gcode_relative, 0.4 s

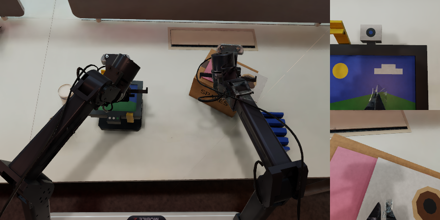R 496 -282 182, 67 -35 -66, -25 -94 24, 7. L 409 77 213, 49 -1 -87, -3 -100 0, 0. Camera 8 -11 957, 41 -6 -91, -2 -100 6

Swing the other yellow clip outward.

T1 G91 G1 X-10.5 Y-8.9 Z3.4 A-5.4 B-2.6 C5.5 S19.8
T2 G91 G1 X-32.9 Y-23.2 Z-5.5 A0.2 B1.0 C-0.5 S0.0
